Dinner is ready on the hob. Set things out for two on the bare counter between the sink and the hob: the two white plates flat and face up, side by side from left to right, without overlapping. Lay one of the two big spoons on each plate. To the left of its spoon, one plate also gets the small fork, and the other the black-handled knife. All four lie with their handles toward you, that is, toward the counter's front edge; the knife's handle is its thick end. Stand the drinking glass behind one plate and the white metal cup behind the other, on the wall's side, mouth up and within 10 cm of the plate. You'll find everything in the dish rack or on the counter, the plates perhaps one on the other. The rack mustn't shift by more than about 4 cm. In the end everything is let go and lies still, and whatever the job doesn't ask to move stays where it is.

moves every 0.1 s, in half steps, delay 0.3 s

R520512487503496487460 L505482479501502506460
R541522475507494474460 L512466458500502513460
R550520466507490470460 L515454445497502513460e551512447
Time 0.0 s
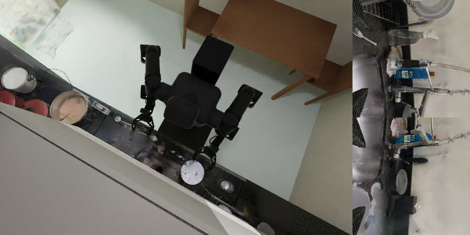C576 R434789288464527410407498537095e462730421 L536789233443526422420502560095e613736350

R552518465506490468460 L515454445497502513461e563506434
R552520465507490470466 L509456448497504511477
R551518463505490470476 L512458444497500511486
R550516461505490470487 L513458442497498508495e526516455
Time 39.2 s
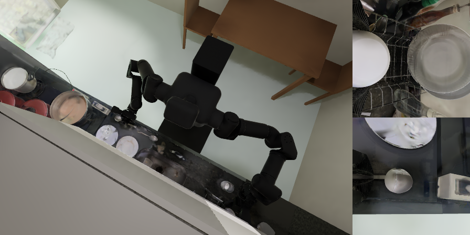C576 R389833328453588503537517591006e440751405 L575774163464564433412499547090e640726276

R504492498 L497480499495500503490
R498494496 L496488497
R498494496 L496488497
R496494497 L496490497
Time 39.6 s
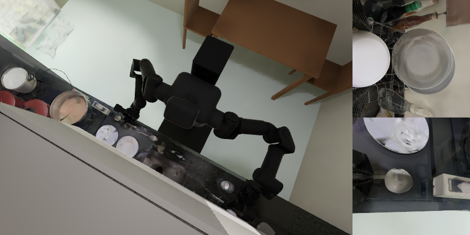C576 R391829328448585500538523590006e444751407 L575766162460554426412499547090e640730282

R496496497 L496490497
R497496499 L496492497
L497494499
hold
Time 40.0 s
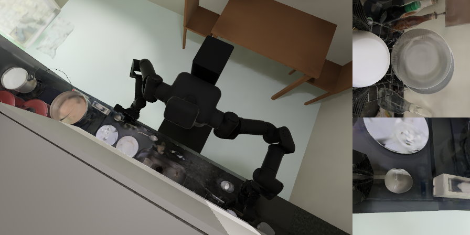C576 R391829328448585500538523589006e444751407 L575765162460554426412499547090e640730282

hold
hold
hold
R503486483493502508494 L477484507495498512490
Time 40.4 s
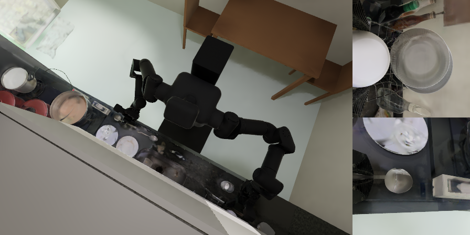C576 R391828328447585500538524589006e444752406 L574764162460553426412500547090e640730282

R504470464488504515494 L455470516492494524490
R509472451488504511494 L440472528494496528490
R502472447488502508494 L439474531495496525490
R489476443492496506494 L439482535499496525490
R483482446497492504494 L439488538503500523490
R473488447502488499494 L439498540506502521490
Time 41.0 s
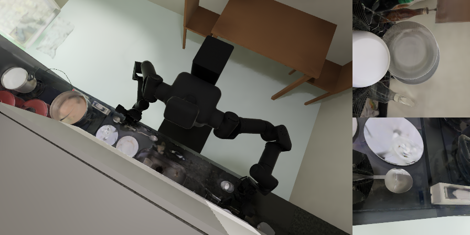C576 R391823322440580496538533587006e446756404 L566758165455543421411488544090e639735286

R466492447504484495494e460510469 L440502542508502521490
R457492450509482495495e451502469 L442512545514502518490
R457496455511482495500 L443516547517504516490
R452496455511480495500 L445520546519506515490
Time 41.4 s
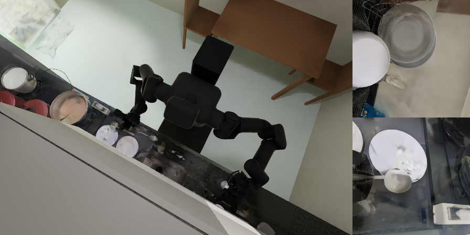C576 R388820311441580492532533589003e441759399 L554756173450537422414473543090e638739289

R500500500500500500500 L500500500500500500490
R500500500500500500500 L500500500500500500490
R514518497504494491500 L494502505
R487498493 L489506510
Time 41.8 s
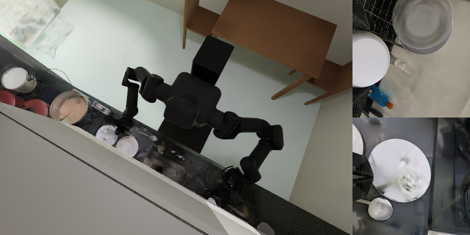C576 R380820304445583490523526594000e432758393 L544758180444539427418460541090e637741290

hold
hold
hold
R503504501501500497528 L480516517507502505490
